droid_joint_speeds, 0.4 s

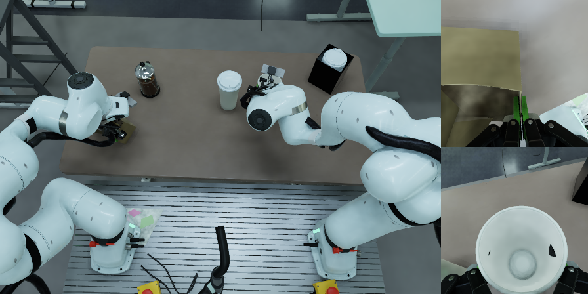R joints 30 -6 6 -142 -83 145 120, 497 -152 119, 77 -17 -62, -22 -98 0, 79. L joints -24 -47 24 -167 19 122 16, 292 401 84, 0 1 -100, -51 -86 0, 4. Camera -249 10 1164, 43 1 -90, 3 -100 0

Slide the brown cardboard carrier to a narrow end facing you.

[0.00, -0.01, 0.00, -0.01, 0.01, 0.00, -0.01, 0.00, 0.00, 0.00, 0.00, 0.00, -0.01, 0.00, 0.00, 0.95]
